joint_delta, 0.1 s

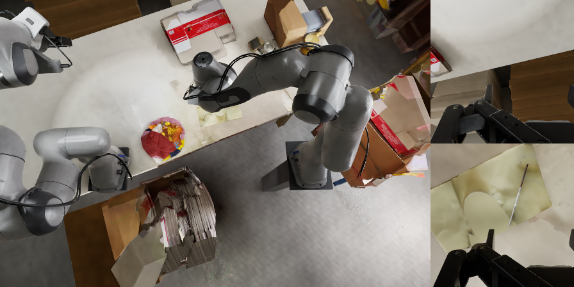R joints 73 19 -12 -126 6 144 66, 271 12 87, -1 0 -100, 18 98 0, 87. L joints 2 -64 9 -160 4 126 4, 350 537 418, 50 1 -86, -2 100 -1, 88. Camera -247 -8 1247, 25 -2 -97, -2 -100 1

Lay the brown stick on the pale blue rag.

R544484488460499524658501
